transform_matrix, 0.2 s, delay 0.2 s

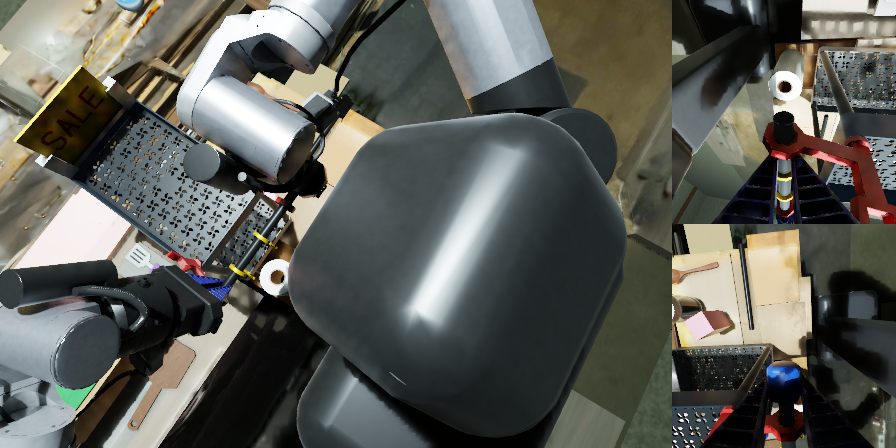R 262 -115 317, -3 -22 -97, -100 10 1, 32. L 277 103 308, -19 -30 -94, 98 -6 -18, 14. Camera 113 25 950, 10 -16 -98, -86 -51 0
right matrix: -0.094 -0.995 -0.034 0.262 -0.970 0.099 -0.223 -0.115 0.226 0.012 -0.974 0.317; gripper: 0.032
left matrix: 0.008 0.982 -0.188 0.277 0.952 -0.065 -0.299 0.103 -0.306 -0.176 -0.936 0.308; gripper: 0.014

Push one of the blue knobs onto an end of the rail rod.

right matrix: -0.093 -0.995 -0.036 0.262 -0.970 0.099 -0.223 -0.106 0.225 0.014 -0.974 0.318; gripper: 0.000
left matrix: 0.008 0.982 -0.187 0.278 0.952 -0.064 -0.299 0.104 -0.306 -0.176 -0.936 0.308; gripper: 0.000
